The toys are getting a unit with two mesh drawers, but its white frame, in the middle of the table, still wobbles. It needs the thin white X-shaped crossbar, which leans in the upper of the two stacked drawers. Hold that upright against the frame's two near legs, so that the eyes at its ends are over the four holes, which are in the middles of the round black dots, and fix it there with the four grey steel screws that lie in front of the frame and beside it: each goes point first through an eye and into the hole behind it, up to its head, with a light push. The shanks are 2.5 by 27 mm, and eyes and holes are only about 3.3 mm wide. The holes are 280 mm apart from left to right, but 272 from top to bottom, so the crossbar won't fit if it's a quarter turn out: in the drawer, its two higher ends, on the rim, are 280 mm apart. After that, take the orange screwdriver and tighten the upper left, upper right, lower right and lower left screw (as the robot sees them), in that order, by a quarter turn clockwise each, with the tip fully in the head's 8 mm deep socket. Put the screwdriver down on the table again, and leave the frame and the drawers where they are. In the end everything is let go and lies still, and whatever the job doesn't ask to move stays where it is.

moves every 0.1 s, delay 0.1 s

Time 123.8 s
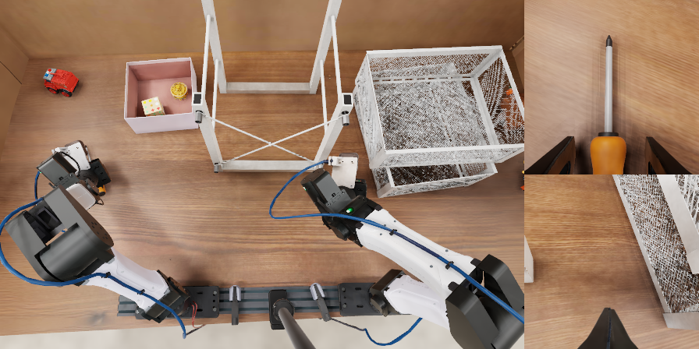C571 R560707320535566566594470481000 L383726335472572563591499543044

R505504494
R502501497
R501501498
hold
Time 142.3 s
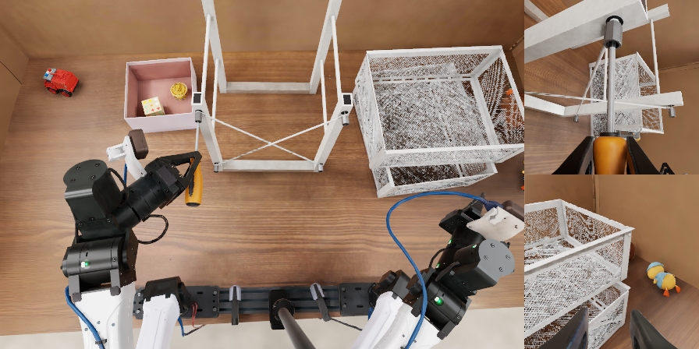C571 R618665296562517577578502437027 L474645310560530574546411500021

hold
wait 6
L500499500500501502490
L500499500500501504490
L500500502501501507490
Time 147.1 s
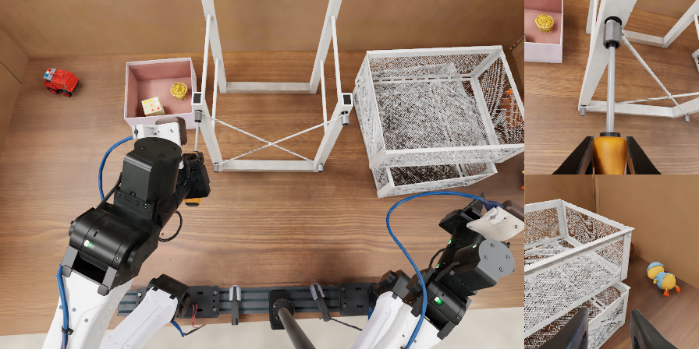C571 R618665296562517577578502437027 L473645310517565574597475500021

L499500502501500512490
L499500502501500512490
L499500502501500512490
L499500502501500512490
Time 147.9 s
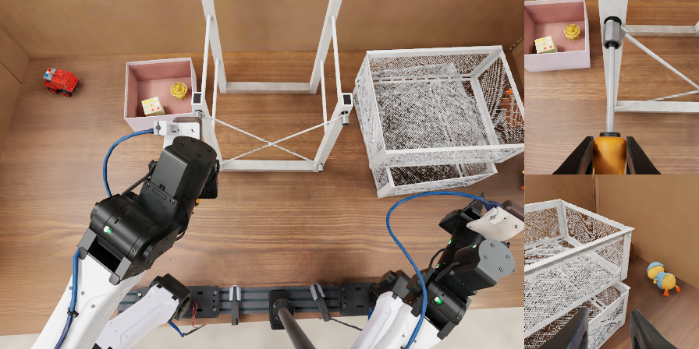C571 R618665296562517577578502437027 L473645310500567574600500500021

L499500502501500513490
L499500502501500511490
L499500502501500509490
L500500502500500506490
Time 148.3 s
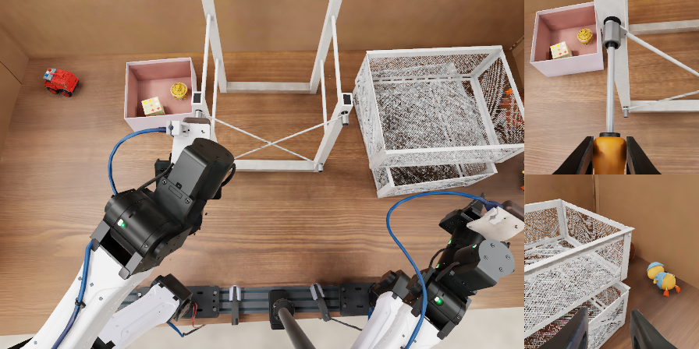C571 R618665296562517577578502437027 L473646310493567574599511500021

L501501502499500504490
hold
L501502501
L501502500
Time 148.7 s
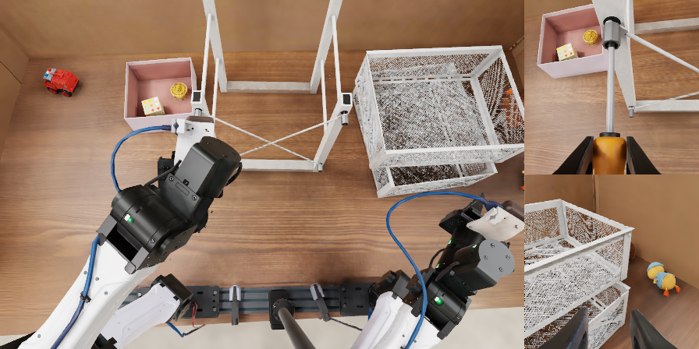C571 R618665296562517577578502437027 L473646311490566574599515500021

L501502500
L501502500
L501502500
hold
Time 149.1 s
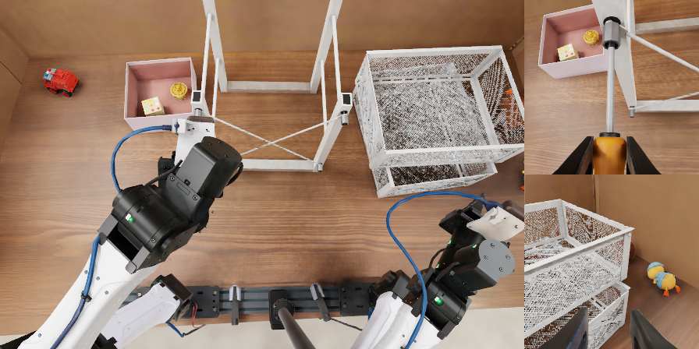C571 R618665296562517577578502437027 L473646311489566574599516500021

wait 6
L501501498
L501501497
L500501494
L500501491
L500501491
L500501489
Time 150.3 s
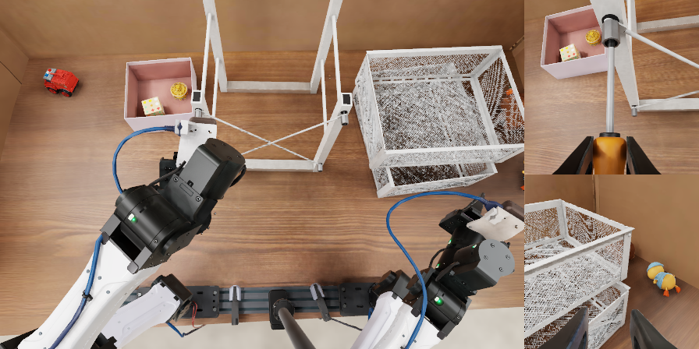C571 R618665296562517577578502437028 L473646310488566574598519500021

L500501487500500497490
L500501486500500496490
L499501488500500496490
L496501491499498497490
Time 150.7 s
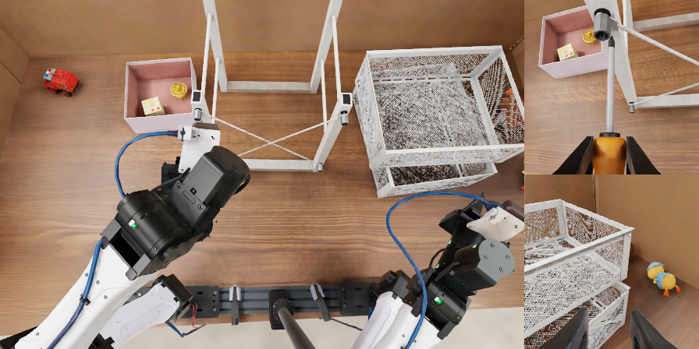C571 R618665296562517577578502437028 L474646308489566574598519497021

L494502493500497497490
L495501495500497497490
L495500495500497497490
L495500495500498497490
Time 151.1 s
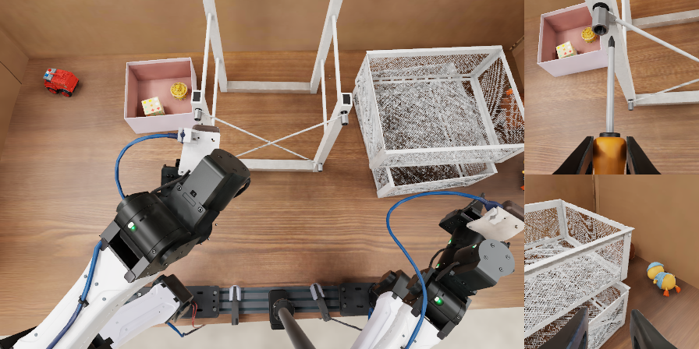C571 R618665296562517577578502437028 L474646307490567574598518497021

L495500496
L496501497
L497503499
L499503500
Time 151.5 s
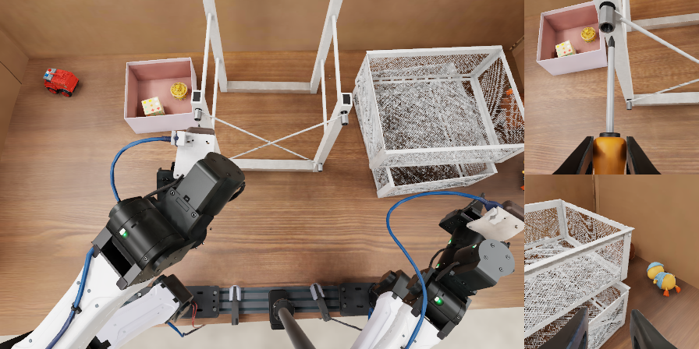C571 R618665296562517577578502437028 L473645306491566574599515498021

L499502501
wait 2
L509502496504499494490
L517502490507498487490
L523499492511496481490
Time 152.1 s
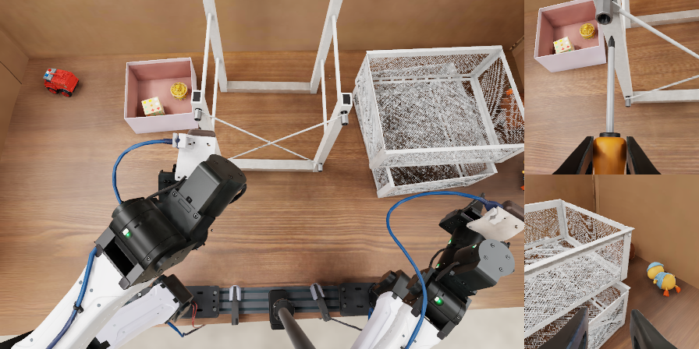C571 R618665296562517577578502437028 L475647305493567574599513498020

L523494497513494477490
L522494500512493475490
L521495500510493475490
L521496499509494475490
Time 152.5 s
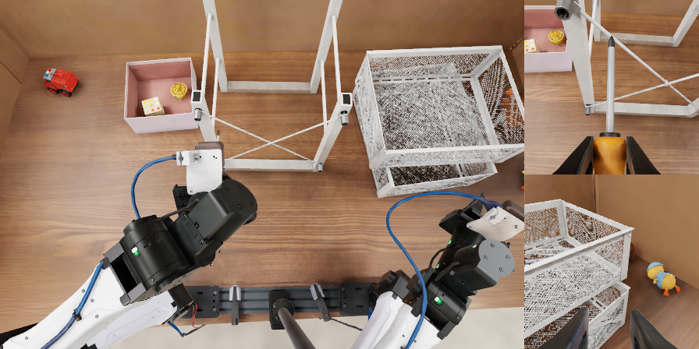C571 R618665296562517577578502437028 L484647304506558581599489500020

L522496499509495475490
L523496499507496475490
L523496500506496475490
L523496500505497475490
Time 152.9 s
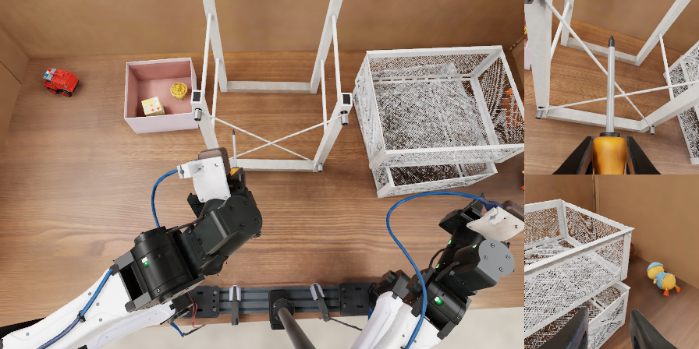C571 R618665296562517577578502437028 L493647304519548586593462500020

L524497499505497475490
L524497498504498474490
L524497498503499474490
L523498498502499475490
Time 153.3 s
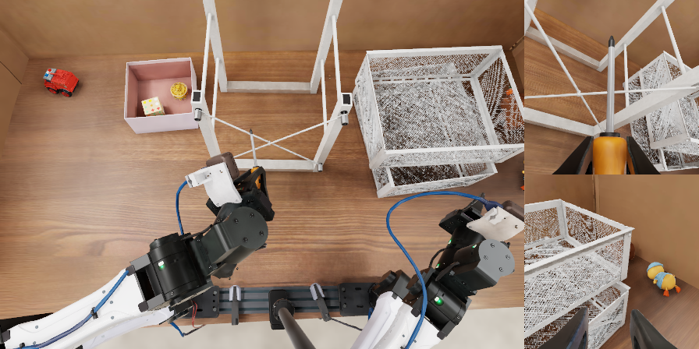C571 R618665296562517577578502437028 L501646304529537588580441499020

L523498497502500475490
L524498496502501475490
L523498496501502475490
L523498496501503475490
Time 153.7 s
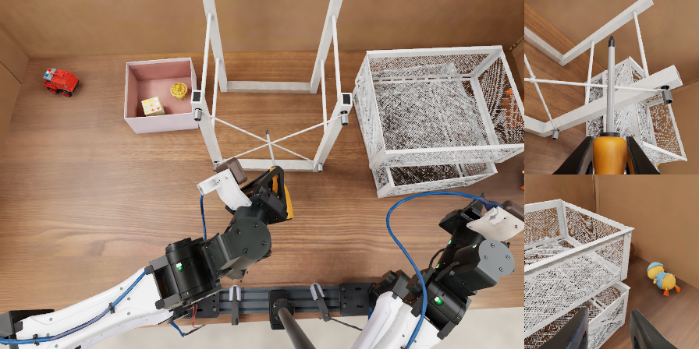C571 R618665296562517577578502437028 L511646304539522589557418495020

L524498495500504475490
L527500494499505476490
L529501494498506477490
L529501494498507477490
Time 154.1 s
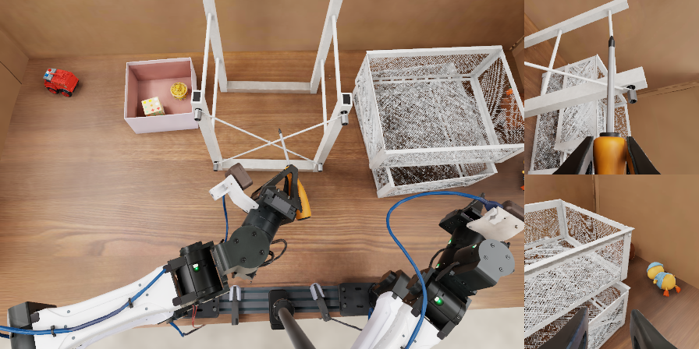C571 R618665296562517577578502437028 L516644304544509589534406492020

L529500494498508476490
L530500494498509476490
L530501493498510477490
L530502492497511478490
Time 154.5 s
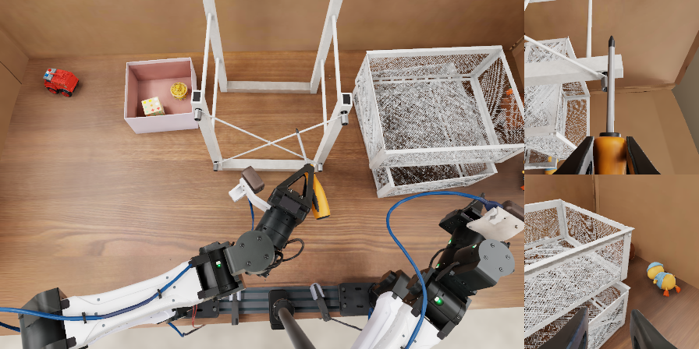C571 R618665296562517577578502437028 L525643304548493587502400491020

L530502492497512478490
L530502492498512477490
L530503491498513477490
L528506490498513479490
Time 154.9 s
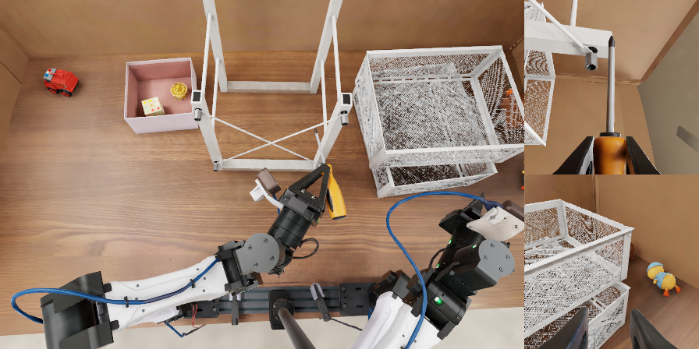C571 R618665296562517577578502437028 L533642304551479583474404492020

L525506490498514479490
L518504491498511486490
L515505495499511489490
L511500498500510488490
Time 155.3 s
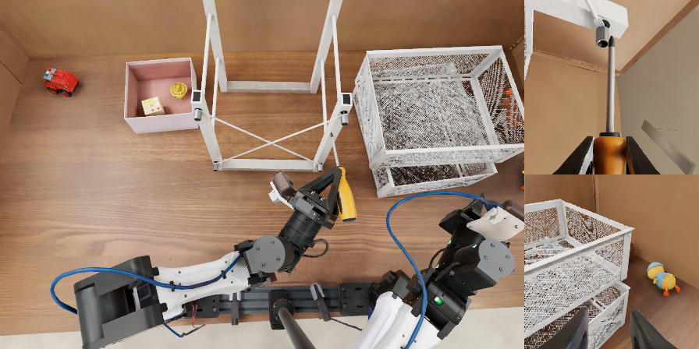C571 R618665296562517577578502437028 L538644303553470579454411496020

L512502501500510488490
L510503502500509491490
L508500503500507494490
L506497504501505496490
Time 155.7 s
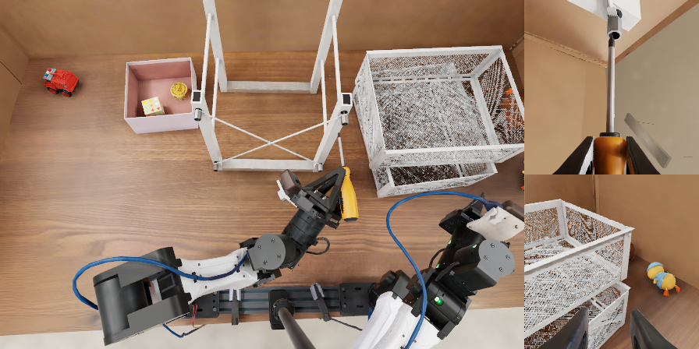C571 R618665296562517577578502437028 L541646304554464576445417501020

L504495504502504497490
L504494502502503498490
L504492500502503498490
L504491498502503498490
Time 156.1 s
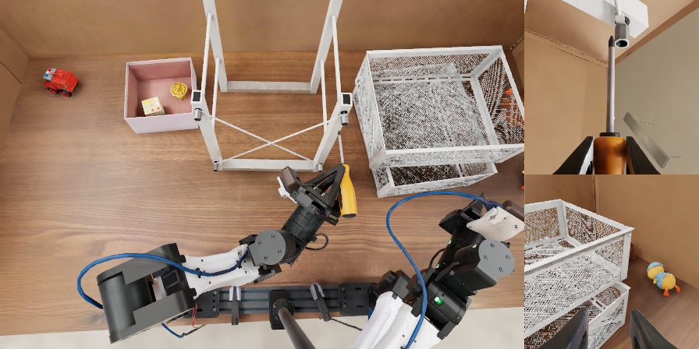C571 R618665296562517577578502437028 L541647306555465576444417502020

L504492499502503498490
L504491499502502498490
L504492499502502498490
L503492499502502498490
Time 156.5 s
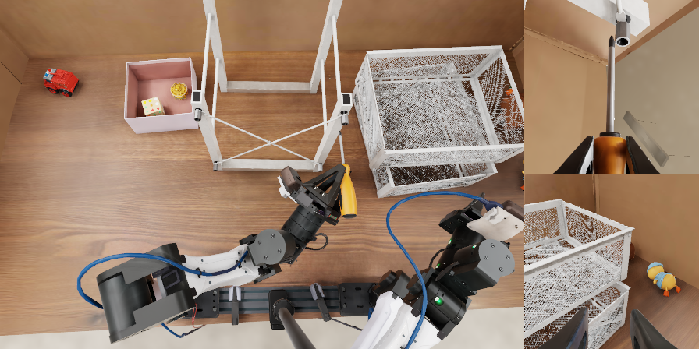C571 R618665296562517577578502437028 L541647306556464575444417502020

L503492499502501498490
L502494500
L501496500
hold
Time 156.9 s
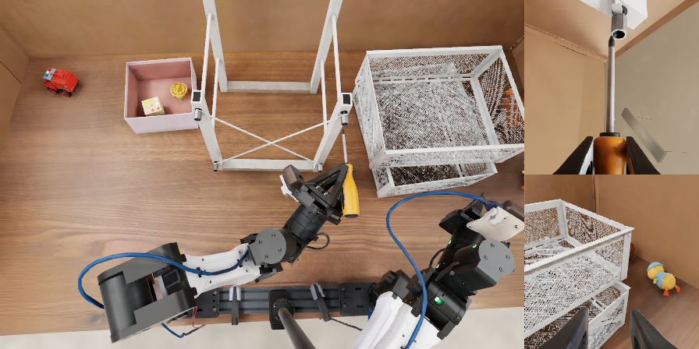C571 R618665296562517577578502437028 L542645305556463574443418502020

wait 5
L500499500
L500498501
L500498501
L500498502
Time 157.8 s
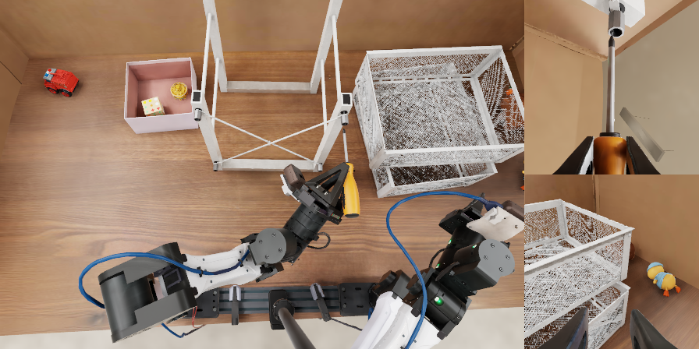C571 R618665296562517577578502437028 L542644305556462574442419502020

L500499502
L499499503
L500501503
L500501503
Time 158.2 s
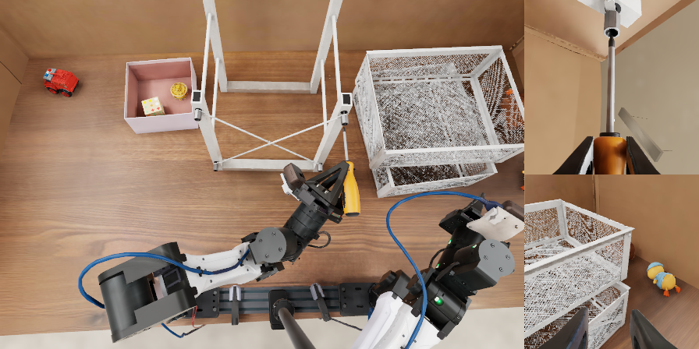C571 R618665296562517577578502437028 L542643306555461574441419501020

L501501502
L501502501
L501502501
L501502501
L501502501
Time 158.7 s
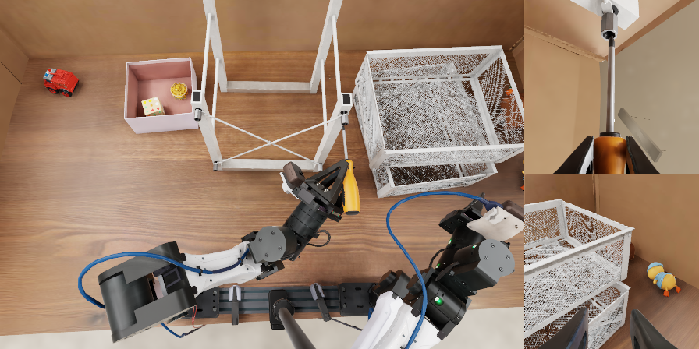C571 R618665296562517577578502437028 L542643306555461574442419501020

hold
hold
hold
hold
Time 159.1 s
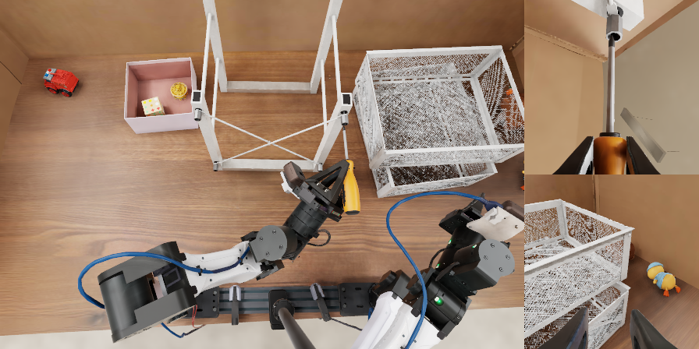C571 R618665296562517577578502437028 L542644307556462574443418501020

hold
hold
L499499501501501500490
L499499502
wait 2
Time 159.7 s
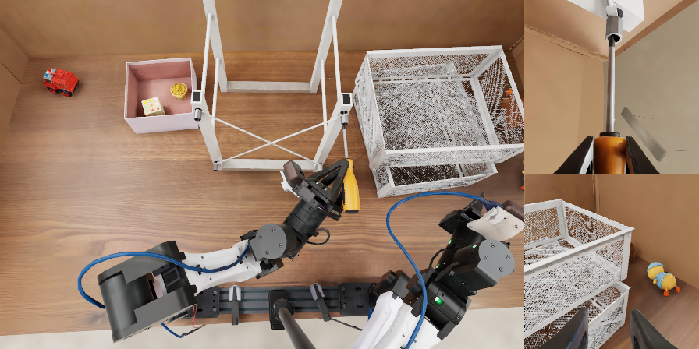C571 R618665296562517577578502437028 L542644307557462573443418501020

L499500501
L499500502
L499500502
L499500503
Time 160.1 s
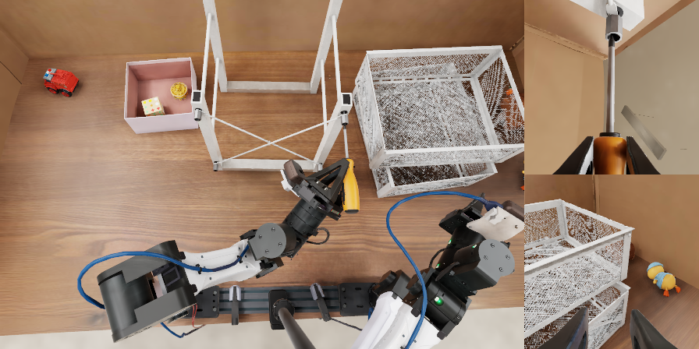C571 R618665296562517577578502437028 L542644307557462573443418501020

L499501503500500499490
L499501504501501499490
L499501504
L500502504501501500490
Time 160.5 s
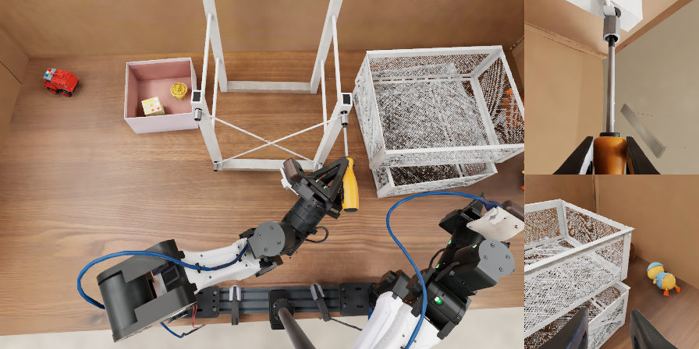C571 R618665296562517577578502437028 L542643308558461572443418501020

L500503504
L500503505501501500490
L500503505
L500503503
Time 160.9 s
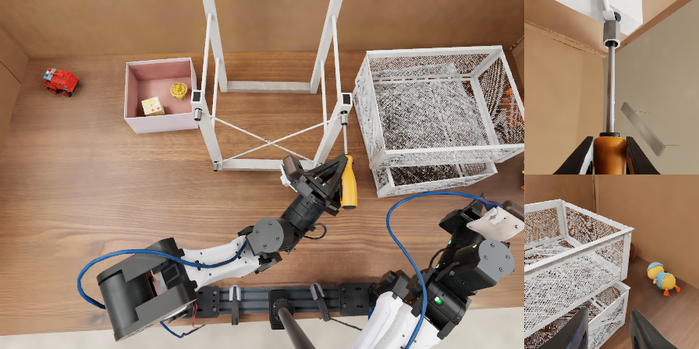C571 R618665296562517577578502437028 L542644309559461571443418502020

L500502502
L500503502
L500503502
L500503502
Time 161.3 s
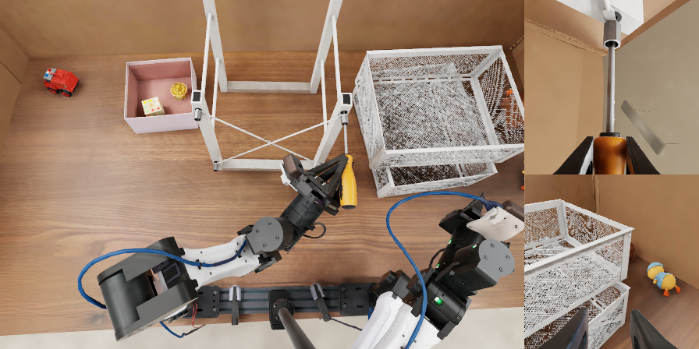C571 R618665296562517577578502437028 L542643309559460570443418502020

L500503502
L500502502
L499502502
L500502502
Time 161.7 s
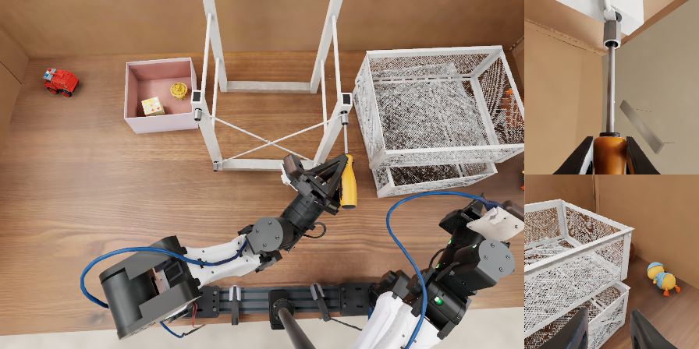C571 R618665296562517577578502437028 L542644309559460570442418502020

L500502501
L500502501
hold
L500502501
L500501501
hold
L500501501499500502490
L500501501500500503490
L500500501500500506490
L499500500500500508490
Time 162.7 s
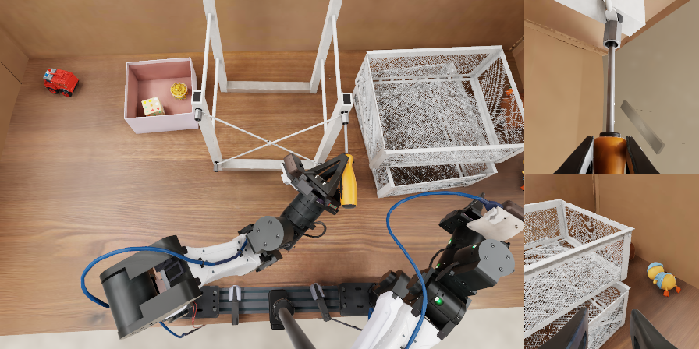C571 R618665296562517577578502437028 L542644310559460570443418502020

L498498500500500508490
L498499499500500508490
L498500499501500509490
L498500499501500509490
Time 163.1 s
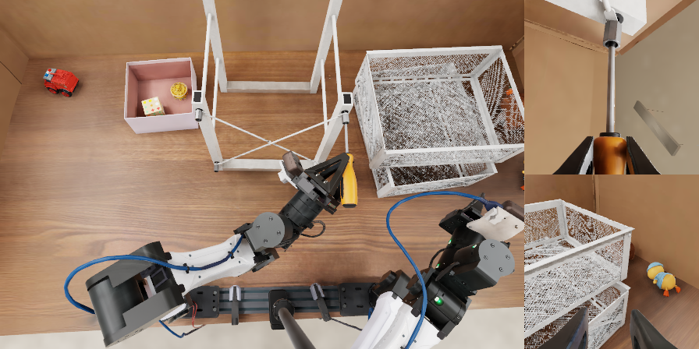C571 R618665296562517577578502437028 L542644310563466570450414502020

L498500499501500509490
L498500499501500509490
L498500499501500509490
L499500499501499509490
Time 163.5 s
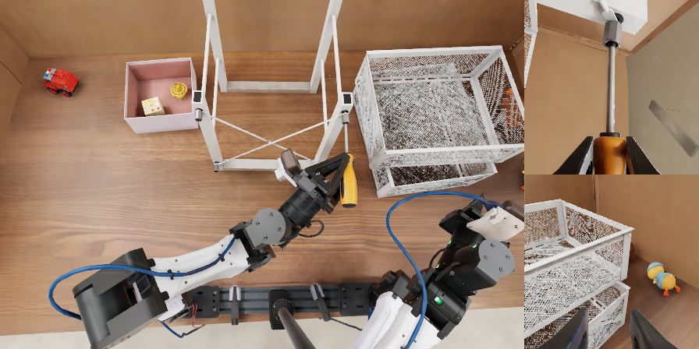C571 R618665296562517577578502437028 L542644310566472570458409502020

L499500499501499508490
L498500499501499508490
L498500499501500509490
L498499499501500509490
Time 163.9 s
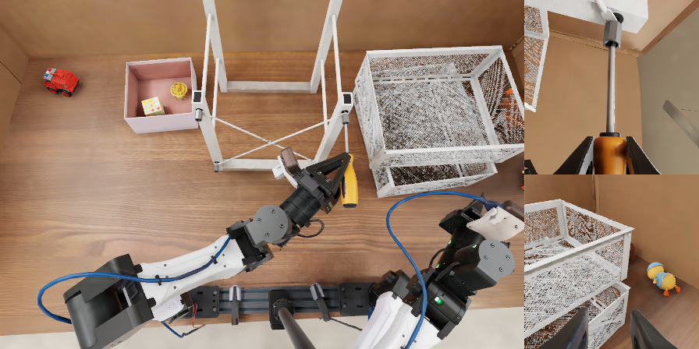C571 R618665296562517577578502437028 L543644310568478570468405502020

L498500499501500509490
L498500499501500509490
L498499499501500509490
L498499499501500509490
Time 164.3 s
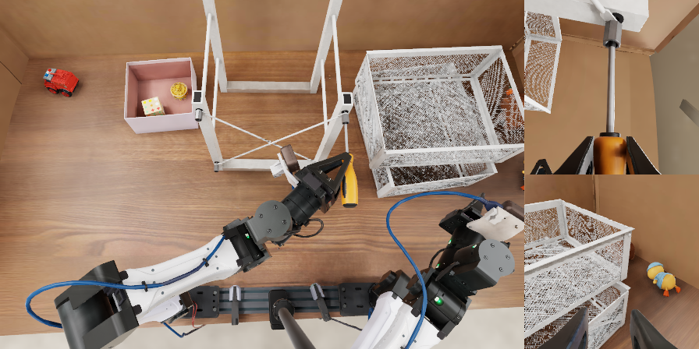C571 R618665296562517577578502437028 L543644310570484570476403502020

L498500499501500508490
L498500499502500508490
L498499499502499509490
L498499499501499509490
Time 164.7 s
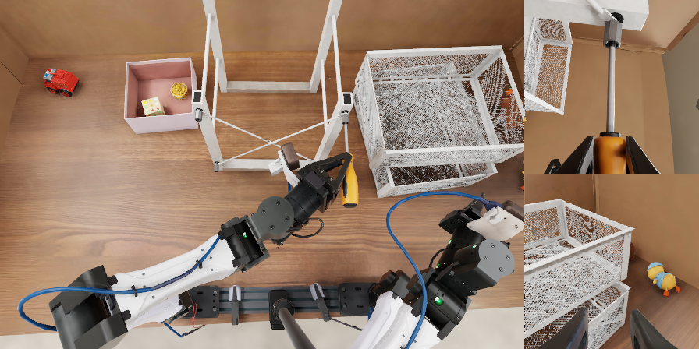C571 R618665296562517577578502437028 L543644310571491570486401502020

L498499499501499509490
L498499499502500508490
L498500500502499507490
L498499499501500506490
